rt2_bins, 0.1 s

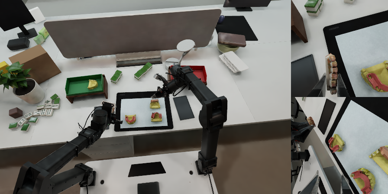R 365 -85 162, -10 78 -61, 42 -52 -74, 31. L 320 172 105, 76 -21 -61, -33 -94 -8, 15. Camera -86 -1 887, 53 -3 -84, -9 -100 -2

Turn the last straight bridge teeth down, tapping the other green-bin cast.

0 125 132 130 127 140 122 165 126 122 130 131 118 117 225
